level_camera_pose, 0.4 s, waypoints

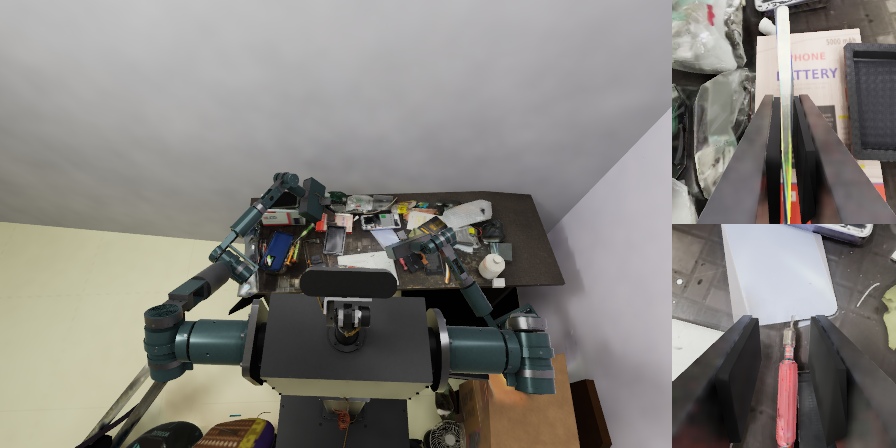R 223 1215 653, -19 85 49, 93 -1 37, 22. L -34 1210 802, 62 79 2, -10 10 -99, 5. Camera 1274, -1 85 53, 100 1 0
R556804413481585549593499537022 L492802451562579502490510401005

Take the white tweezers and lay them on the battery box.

R557808413483585550594499534022 L491807452562578502491510401000
